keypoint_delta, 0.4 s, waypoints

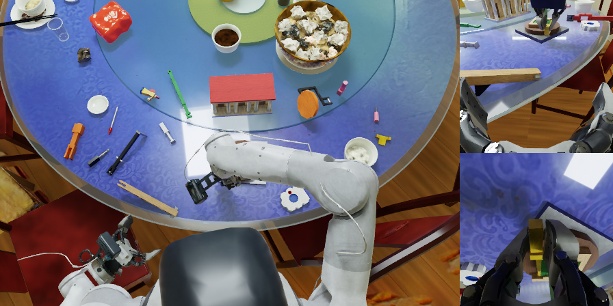R -26 1094 329, -4 100 3, -48 -4 88, 15. L -247 1062 167, 73 -3 69, 69 0 -73, 126. Camera 1139, -1 93 36, 100 1 0

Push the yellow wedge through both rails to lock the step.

R510501506494499513508500487 L500500500500500500500500500
